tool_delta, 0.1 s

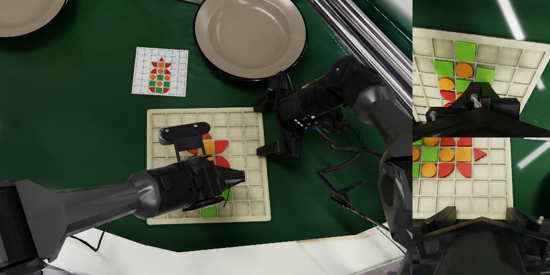R 150 844 351, -51 86 -2, -5 0 100, 76. L 21 831 237, 1 96 27, -99 6 -15, 0. Camera 865, 5 93 36, 100 -5 0

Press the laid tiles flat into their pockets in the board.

R491493514504499502499 L498500509498500500500
